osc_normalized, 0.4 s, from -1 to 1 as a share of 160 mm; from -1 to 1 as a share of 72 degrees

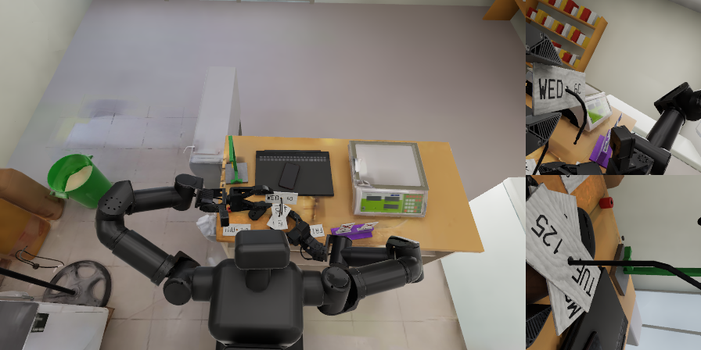R 341 -64 17, 67 67 -31, 71 -71 0, 90. L 340 -32 237, 14 -98 -11, -46 4 -89, 55. Camera -115 -23 1255, 48 2 -88, 4 -100 0

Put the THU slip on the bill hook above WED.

[0.000, -0.001, -0.002, 0.000, 0.000, 0.000, -0.34, 0.076, 0.009, -0.085, -0.053, 0.397, 0.050, 0.15]
